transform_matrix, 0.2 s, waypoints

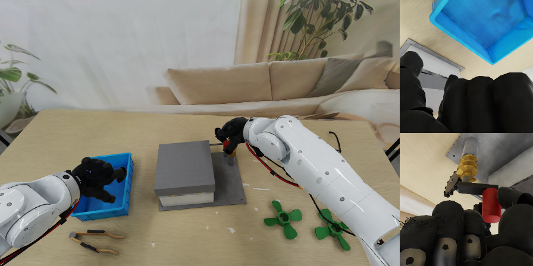R 557 -73 144, -8 42 -90, -98 -18 0, 18, tips -12 -116 221, -9 -152 192, -1 -115 125, 6 -114 112, 15 -123 108. L 384 257 172, -3 -26 -97, 100 -10 0, 43, tips -18 118 210, -1 168 197, 0 121 121, 2 119 99, 18 123 95. Camera 87 -23 721, 68 5 -74, 1 -100 -5
right matrix: 0.163 -0.983 -0.081 0.557 -0.889 -0.182 0.421 -0.073 -0.428 0.004 -0.904 0.144; gripper: 0.018; thumb: -0.012 -0.116 0.221; index: -0.009 -0.152 0.192; middle: -0.001 -0.115 0.125; ring: 0.006 -0.114 0.112; little: 0.015 -0.123 0.108
left matrix: 0.092 0.995 -0.027 0.384 0.961 -0.096 -0.260 0.257 -0.261 -0.002 -0.965 0.172; gripper: 0.043; thumb: -0.018 0.118 0.210; index: -0.001 0.168 0.197; middle: 0.000 0.121 0.121; ring: 0.002 0.119 0.099; little: 0.018 0.123 0.095

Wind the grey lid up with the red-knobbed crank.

right matrix: 0.156 -0.984 -0.081 0.597 -0.896 -0.176 0.409 -0.073 -0.416 0.009 -0.909 0.144; gripper: 0.000; thumb: -0.012 -0.117 0.221
left matrix: 0.093 0.995 -0.027 0.384 0.963 -0.097 -0.250 0.258 -0.252 -0.002 -0.968 0.172
